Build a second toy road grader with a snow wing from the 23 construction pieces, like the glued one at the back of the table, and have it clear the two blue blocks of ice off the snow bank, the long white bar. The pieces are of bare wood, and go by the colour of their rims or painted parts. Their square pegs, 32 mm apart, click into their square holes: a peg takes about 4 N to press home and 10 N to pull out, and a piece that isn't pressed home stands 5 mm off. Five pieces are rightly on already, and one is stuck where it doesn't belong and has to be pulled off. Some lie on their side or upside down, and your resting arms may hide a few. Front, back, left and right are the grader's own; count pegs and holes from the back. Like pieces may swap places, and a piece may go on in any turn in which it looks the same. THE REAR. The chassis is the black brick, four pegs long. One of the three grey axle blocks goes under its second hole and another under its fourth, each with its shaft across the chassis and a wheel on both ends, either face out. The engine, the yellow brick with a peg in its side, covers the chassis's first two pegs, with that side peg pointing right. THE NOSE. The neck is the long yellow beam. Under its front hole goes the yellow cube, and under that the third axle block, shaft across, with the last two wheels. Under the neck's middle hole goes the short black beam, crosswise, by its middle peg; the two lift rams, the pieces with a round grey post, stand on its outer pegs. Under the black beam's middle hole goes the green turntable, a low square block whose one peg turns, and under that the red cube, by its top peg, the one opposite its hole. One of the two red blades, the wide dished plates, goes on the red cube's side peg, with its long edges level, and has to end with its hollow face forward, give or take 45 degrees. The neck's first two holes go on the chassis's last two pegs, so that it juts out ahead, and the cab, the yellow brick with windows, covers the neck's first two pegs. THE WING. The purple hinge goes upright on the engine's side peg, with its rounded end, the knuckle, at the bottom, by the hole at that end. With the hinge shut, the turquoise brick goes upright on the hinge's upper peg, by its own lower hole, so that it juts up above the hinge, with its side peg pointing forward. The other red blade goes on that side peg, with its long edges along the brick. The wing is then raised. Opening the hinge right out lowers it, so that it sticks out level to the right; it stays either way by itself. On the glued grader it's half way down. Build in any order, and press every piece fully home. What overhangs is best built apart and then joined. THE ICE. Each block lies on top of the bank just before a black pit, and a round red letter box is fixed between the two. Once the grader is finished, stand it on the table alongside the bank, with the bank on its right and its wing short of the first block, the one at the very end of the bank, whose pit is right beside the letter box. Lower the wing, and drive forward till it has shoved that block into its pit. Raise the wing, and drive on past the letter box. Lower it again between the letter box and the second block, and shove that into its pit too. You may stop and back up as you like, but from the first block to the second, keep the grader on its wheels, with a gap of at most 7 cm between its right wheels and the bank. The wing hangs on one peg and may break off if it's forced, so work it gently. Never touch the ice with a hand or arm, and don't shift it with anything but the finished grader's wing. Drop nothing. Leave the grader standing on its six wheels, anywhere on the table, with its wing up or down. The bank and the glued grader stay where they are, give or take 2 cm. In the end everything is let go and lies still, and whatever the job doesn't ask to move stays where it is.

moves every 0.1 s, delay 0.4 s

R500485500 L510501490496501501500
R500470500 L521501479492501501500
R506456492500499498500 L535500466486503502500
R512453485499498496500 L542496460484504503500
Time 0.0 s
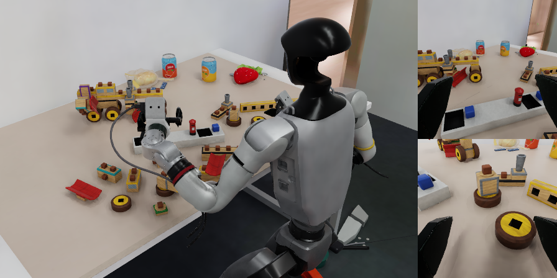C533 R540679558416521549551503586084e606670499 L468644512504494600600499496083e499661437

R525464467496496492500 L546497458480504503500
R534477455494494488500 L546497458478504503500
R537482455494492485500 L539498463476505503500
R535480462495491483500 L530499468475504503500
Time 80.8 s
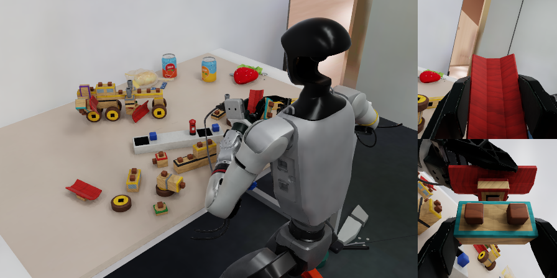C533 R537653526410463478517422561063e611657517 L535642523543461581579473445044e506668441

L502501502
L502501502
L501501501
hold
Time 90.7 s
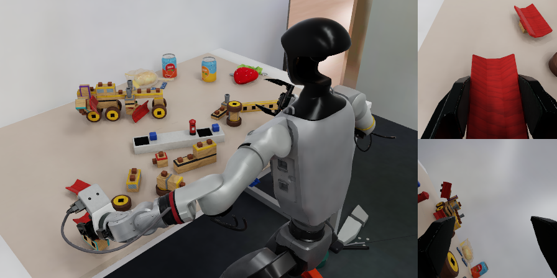C533 R538648545408461500537414535078e609659517 L429675432436549559568499573044e501636410

hold
hold
hold
L500504501
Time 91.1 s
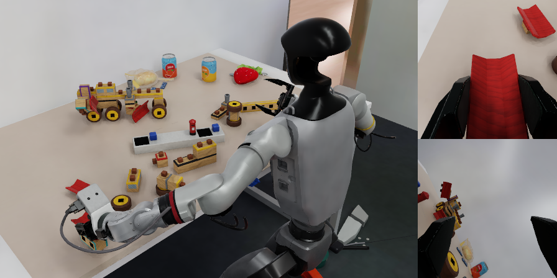C533 R538648545408461500537414535078e609659517 L429674431435549558567500574044e501636410

L500508501
L501510501
L502512498500500498490
L502510499
L501508499
L502507498
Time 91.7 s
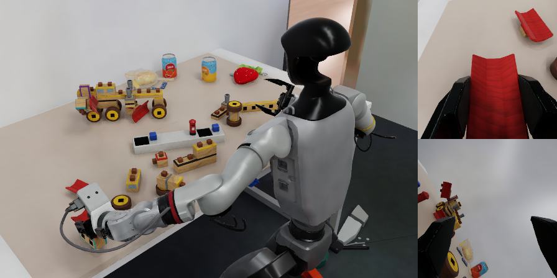C533 R538648545408461500537414535078e609659517 L428674432435548559568500574044e501636411

L502505499
L502504499
L501503500
L501503499
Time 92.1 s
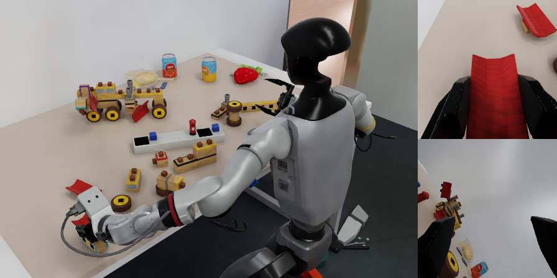C533 R538648545408461500537414535078e609659517 L428676432435548559567499574044e501638411

L501502500
hold
hold
hold
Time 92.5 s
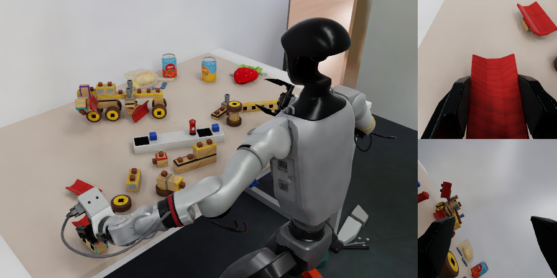C533 R538648545408461500537414535078e609659517 L428677432436548559567499574044e501638411

hold
L500500500500501500516
L500500500500501500516
L500501500500500500512
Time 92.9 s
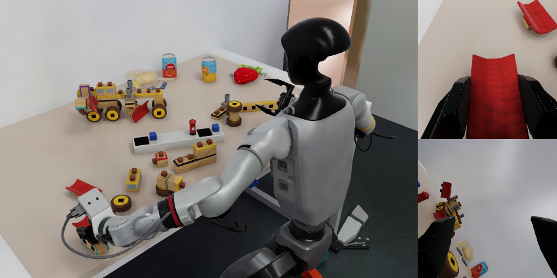C533 R538648545408461500537414535078e609659517 L428678432436549559567499574044e501638411

L501502499
L501501500
hold
hold
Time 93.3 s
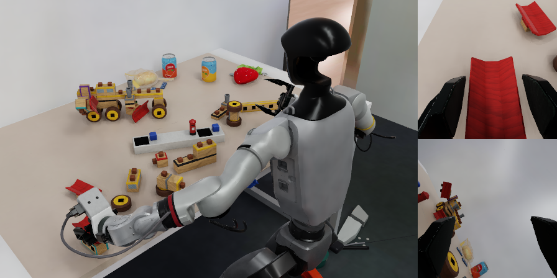C533 R538648545408461500537414535078e609659517 L428677432436548560568499573058e500639412

hold
hold
hold
hold
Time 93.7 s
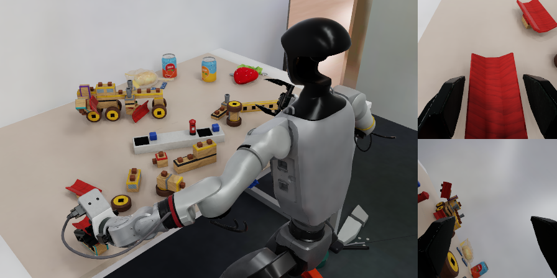C533 R538648545408461500537414535078e609659516 L429678432436549559568499574059e501638411

R507500499494505504469 L503492497
R513501498488510508468 L507484494
R523501499480516513481 L510472496503502504500
R528501501477519514500 L510464501506503509500
R532505504474521514500 L514466520507515515500
R533508506473522513500 L519472536507525518500
R534514508472522511500 L526483545503533517500
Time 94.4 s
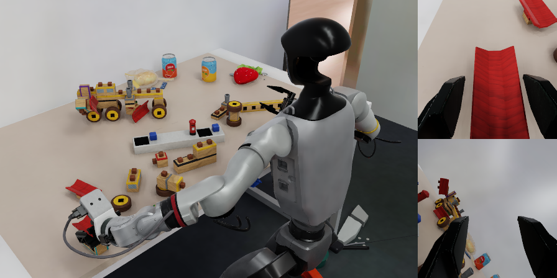C533 R541650544410458512543420541049e612661510 L431676429436551558567500574059e503636409

R533518510471521510500 L531491545498535515500
R532524511469519509500 L534497545493536512500
R530529511468518509500 L535499545490537512500
R528533511467518508500 L535501545487536511500
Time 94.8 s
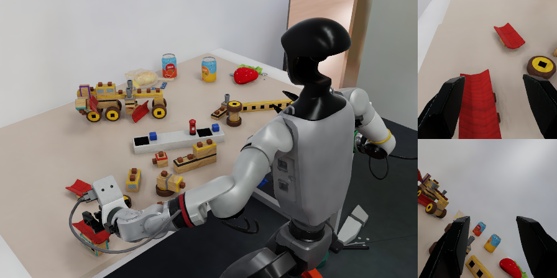C533 R553654546425456549566443549048e617663495 L436666436442536573580508560059e506634406

R526535511466517508500 L535502545485536511500
R523535509467515507500 L536504545482534510500
R520535506468514506500 L536504545481533509500
R515531503472511505500 L536505544479531508500
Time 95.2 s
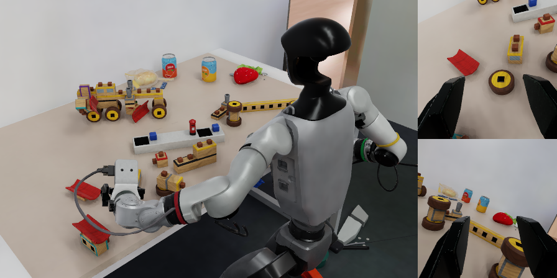C533 R566663551445473579582468547048e620661484 L447663452473535589595525519059e503635408

R512527502476509504500 L534506543479529508500
R505517507486505503500 L533511541477526506500
R499510511493502501500 L532515539474523505500
R498504508 L533525536470521502500
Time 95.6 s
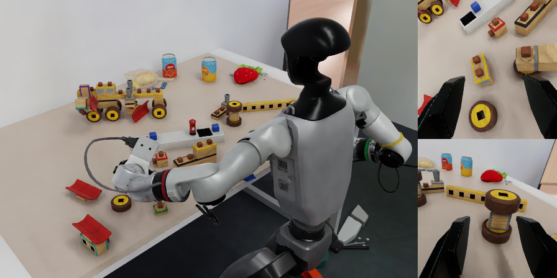C533 R574674555463503593592491538048e621659480 L459663469505553585589536472059e498630413

R501504502 L533532534468519500500
R501503499 L527538530470516498500
R501502498 L522540526473514496500
R501501498 L512542514480508493500
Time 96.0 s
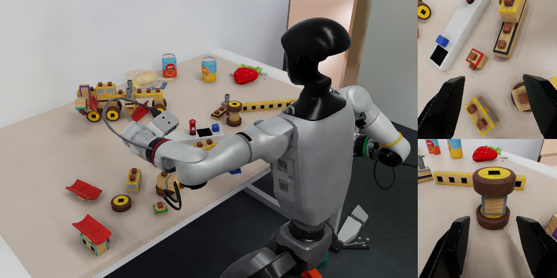C533 R575679558467516593594501533048e621659482 L471662488526571566569535436059e491628424

R500501498 L505539507486504491500e501508534
L502529502493501494500e501502518
L505519505498501497500
L506509504
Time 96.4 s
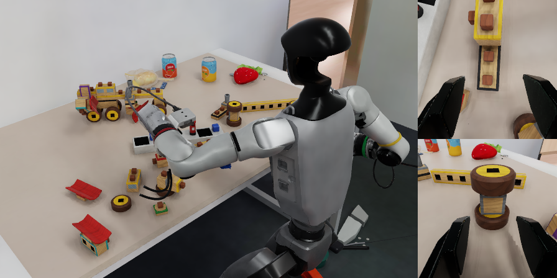C533 R576680558468517593595501533048e621660483 L483674500542584534552509415059e485638443

L504501505
L502497504
L502496504
L502496504
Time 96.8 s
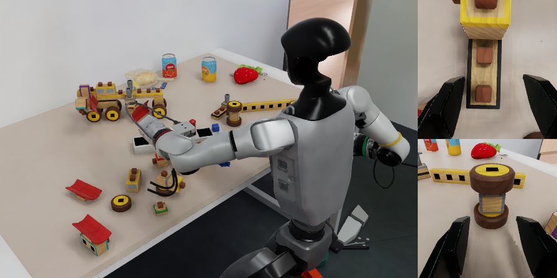C533 R576680558468518593595500532048e621659483 L484685501548584525551496414059e486640450

L502496504
L501496504
L501497503
L501498502
hold
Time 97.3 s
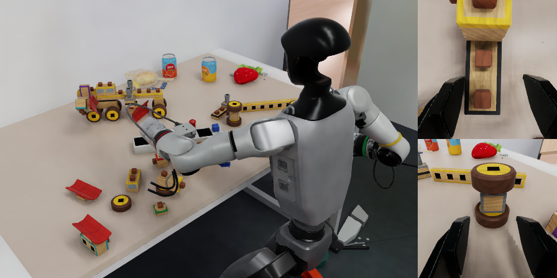C533 R576680558468518593595500533048e621659483 L484686501548584525551496414059e486641450

hold
hold
hold
L497492500500501502488
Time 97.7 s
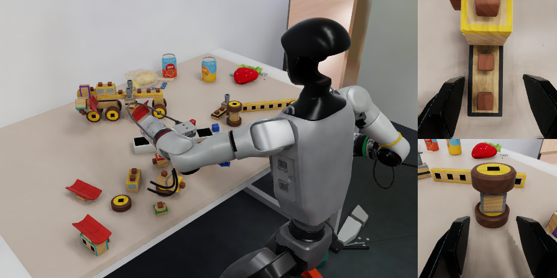C533 R576680558468518593595500533048e621659483 L485685502548584525550497414059e486640451

L494483501500502503488
L491477500500503505493
L490476499500503505500
L495490500499501504500
L501505502e499492501
L502509501e499494501
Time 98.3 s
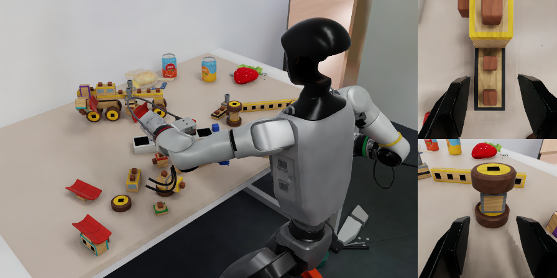C533 R576680558468518593595500533048e621659483 L484681503546585525549499413048e485639451

L502506500
L501503499
hold
hold
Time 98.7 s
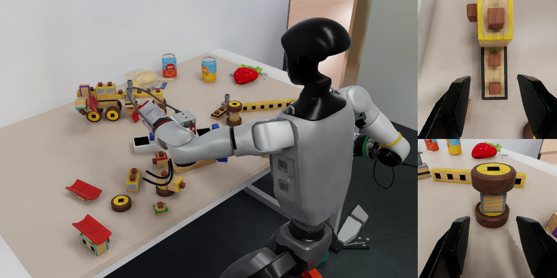C533 R576680558468518593595500533048e621659483 L483678503543587524547501412047e485635452

L498500500
hold
hold
hold
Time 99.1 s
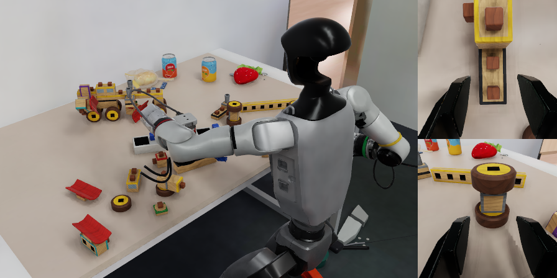C533 R576680558468518593595500533048e621659483 L483679503544587523547500412047e485635452

hold
R497502510 L504509502
R493503520 L509518505
R494505525 L512523505
R497507524 L511523504
R499506518 L507518503
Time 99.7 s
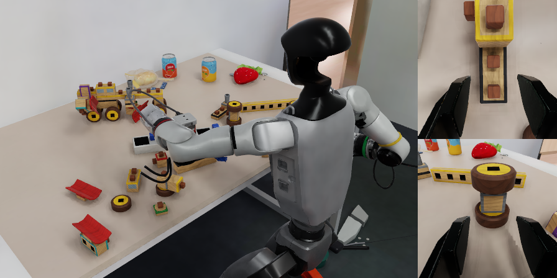C533 R575680558468517593594500533048e621660483 L483679503543587524548500412047e485635452

R499504514 L505514502
R501502509 L503509500
R501500506 L501506498
R502500503 L500504498
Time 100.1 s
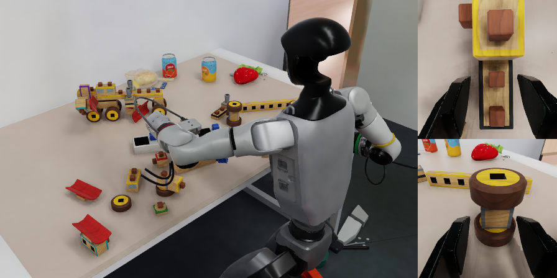C533 R572681565468517593594500533048e618663489 L487685505544586524548501412047e485638453

R501499503 L500503498
R501498503 L500504498
R501498503 L501503498
R501499502 L501502499
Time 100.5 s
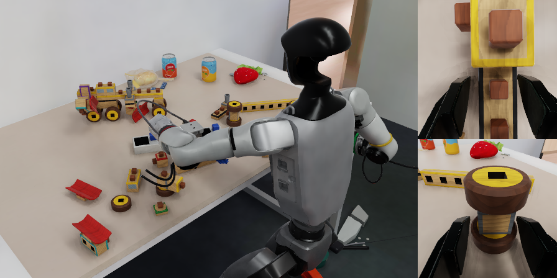C533 R572682568468518593595500532048e617664491 L488688506544586525548501412047e486639453

hold
hold
hold
hold
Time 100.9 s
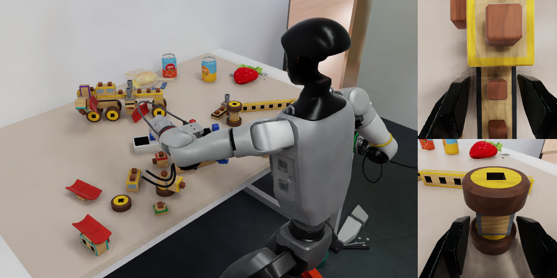C533 R572682568468518593595500532048e617664491 L488688506544587524548500412047e486639453

hold
R500499500500499500470 L500500500501500500470
R500500500500499500470 L500500500500500500470
R500500500500500500482 L500499500500500500483
R501500500500500500487 L499499500500500500487
R500500500500500500487 L499499500500500500487
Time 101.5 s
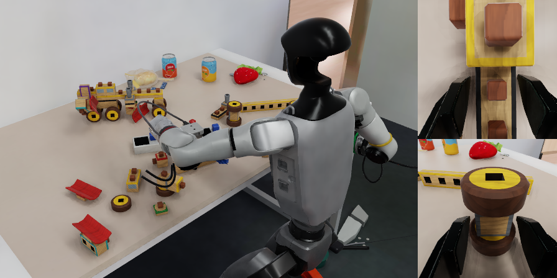C533 R572682568468518593595500532042e617664492 L488689506544587524548500412041e486639453

R500500500500500500487 L499499500500500500487
hold
hold
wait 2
R500491499 L501490501
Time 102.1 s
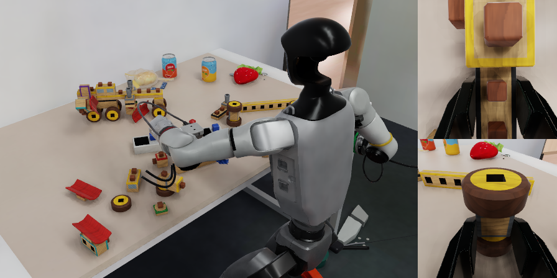C533 R572682568467518593594500533031e617663492 L488689506544587524548500412031e486639453

R499481499501499500490 L502480501500500499490
R491478492507492501490 L514474508498497490490
R483480487512486501490 L527473516497494481490
R476480480519480501490 L538470523496491474490
R472480476521476500490 L541467526494489471490
R471479473523474501490 L544464528494488468490
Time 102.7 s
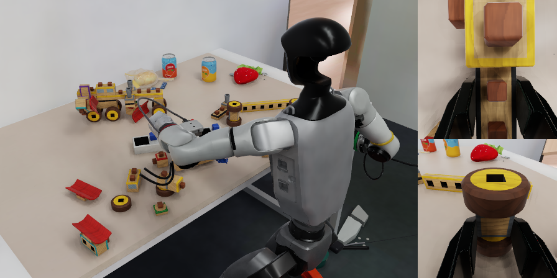C533 R572679568466517593594499534031e618662492 L488685506544587523548499412031e486638454

R470479472524473501490 L544463528493488467490e506493522
R470479471524473501490 L544462527493488467490e507494521
R470480471524473500490 L544463528492489467490
R470481470523473500490 L542467525492490468490
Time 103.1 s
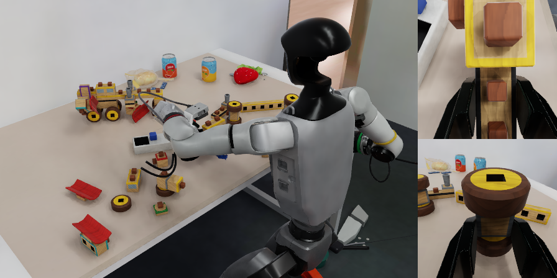C533 R565672562446498584584492553031e619661490 L500675514564573524553480418031e487637460

R471482470523473500490 L538465525494490471490
R474484472521475500490 L532469521496491475490
R477486474519477500490 L528472518496493479490
R481489478516481500490 L520479512497495484490
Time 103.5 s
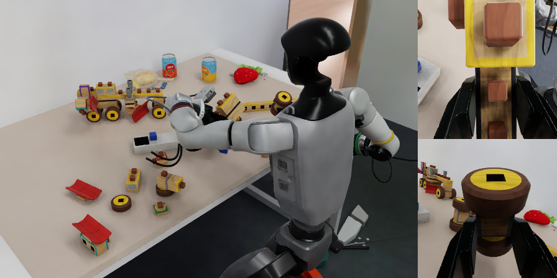C533 R555664553423476559564474573031e618662494 L516663524583547529551454428031e490636468

R484491482513483500490 L516484509498497487490
R485493489507490500490 L509490504499498492490
R486493495503495500490 L506494501500500495490
R491495498 L503496499
